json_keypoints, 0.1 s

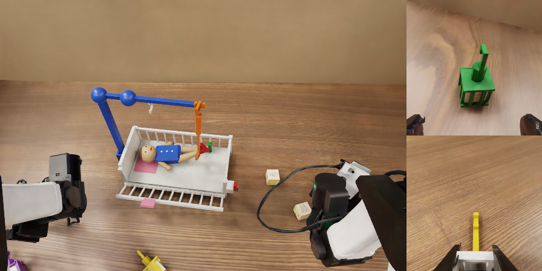R 379 -313 47, 76 -55 -35, -58 -81 0, 22. L 233 467 84, -10 94 -34, 97 16 16, 64. Camera 7 -5 703, 60 6 -80, 5 -100 -4
{"right": {"points": [287.3, -247.3, 88.0, 391.1, -295.8, 46.7, 366.8, -329.6, 46.5]}, "left": {"points": [244.9, 354.5, 124.4, 273.6, 473.6, 90.5, 191.5, 459.9, 77.4]}}

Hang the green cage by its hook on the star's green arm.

{"right": {"points": [287.4, -247.3, 88.1, 387.9, -300.4, 46.8, 370.3, -325.0, 46.6]}, "left": {"points": [269.6, 370.3, 108.9, 288.1, 491.6, 75.3, 206.3, 472.0, 65.9]}}
